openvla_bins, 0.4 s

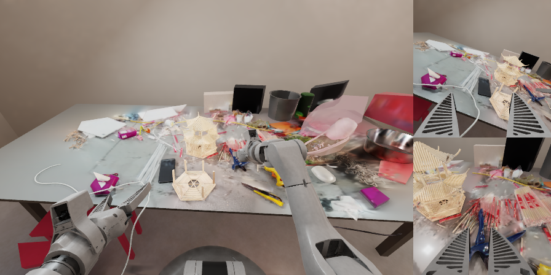R 164 80 846, -14 10 98, 98 -10 15, 41. L -237 168 509, 0 -20 98, 95 -32 -6, 119. Base. Camera 612, 0 -84 -54

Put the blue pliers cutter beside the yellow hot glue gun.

125 133 147 128 127 128 87 128 128 128 128 128 128 253 128 128 128
